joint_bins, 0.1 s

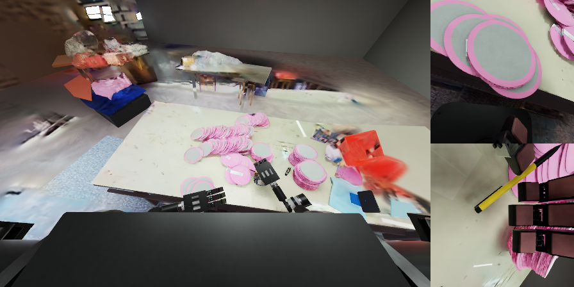R joints 109 -80 -85 -29 -32 -64 6, 574 -340 48, 41 76 -51, 91 -40 15, 10, tips -20 94 159, -32 112 142, -40 119 107, -36 139 83. L joints 88 95 95 51 -95 -69 -34, 304 58 64, -47 -61 -64, -85 52 14, 117, tips -32 -93 163, 55 -218 212, 50 -243 185, 46 -260 152. Torso joints 17. Base. Camera 108 -2 932, 65 0 -76, 0 -100 0

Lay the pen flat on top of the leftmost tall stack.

128 128 128 128 128 128 128 19 128 128 128 128 128 128 128 128 128 128 128 128 128 128 128 128 128 128 128 244 128 128 128 128 128 128 128 128 128 128 128 128 128 128 128 128
